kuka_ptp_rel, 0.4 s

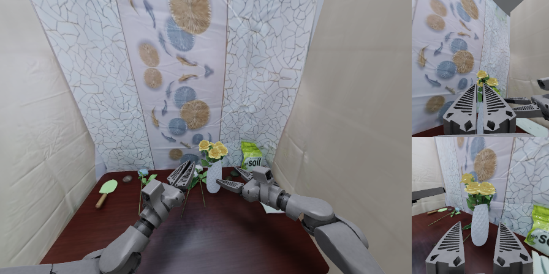R joints -93 -20 1 -125 11 -23 32, 381 -67 163, 74 63 -25, 65 -76 0, 104. L joints 54 68 80 -113 -31 -51 36, 348 90 251, 86 -47 20, -49 -87 9, 16. Base. Camera -118 26 648, 87 1 -50, 0 -100 -1

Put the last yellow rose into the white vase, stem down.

END
